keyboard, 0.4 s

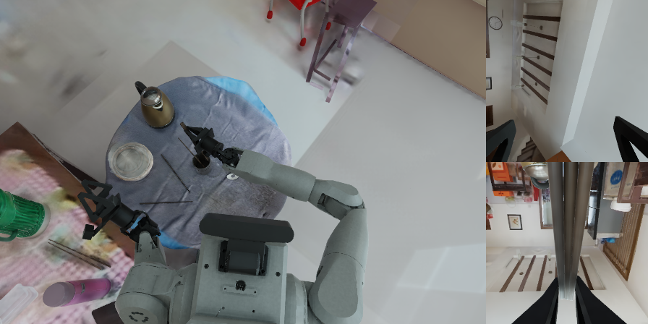R -199 1070 520, -80 8 59, -59 -1 -81, 15. L -409 784 203, -62 -66 43, 39 -73 -56, 89. Camera 1403, 2 94 34, 100 -2 0

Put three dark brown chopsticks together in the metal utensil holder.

R> a13 f47 s10 i2 j2 x15
